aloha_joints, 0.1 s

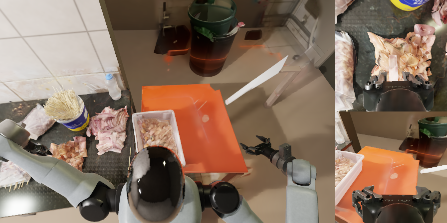R joints -143 47 111 121 55 -32 -50, 298 -459 237, 74 33 -59, 38 -92 -3, 102. L joints 104 43 16 -72 -110 24 59, 286 650 114, 0 -20 -98, 1 -98 20, 39. Camera -91 -23 1201, 51 -1 -86, -3 -100 0
[1.818, 0.746, 0.280, -1.257, -1.924, 0.415, 1.023, 0.38, -2.498, 0.825, 1.929, 2.109, 0.954, -0.562, -0.867, 1.00]

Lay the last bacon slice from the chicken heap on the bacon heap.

[1.848, 0.708, 0.263, -1.193, -1.913, 0.419, 1.082, 0.39, -2.498, 0.825, 1.929, 2.109, 0.954, -0.562, -0.867, 1.00]
